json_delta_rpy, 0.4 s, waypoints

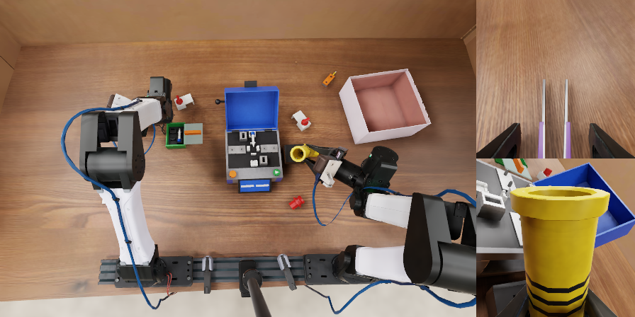R 302 -165 94, 59 77 -24, 72 -37 59, 34. L 443 389 14, 13 85 -50, 99 -15 -1, 48. Camera 63 31 787, 31 -1 -95, -1 -100 0

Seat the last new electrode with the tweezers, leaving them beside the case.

{"right": {"position": {"x": -0.1, "y": -0.5, "z": -0.4}, "rotation": {"roll": 0.2, "pitch": -0.1, "yaw": 0.0}, "grip": 0.23}, "left": {"position": {"x": 0.0, "y": -0.1, "z": -0.2}, "rotation": {"roll": -0.1, "pitch": 0.0, "yaw": 0.0}, "grip": 0.24}}
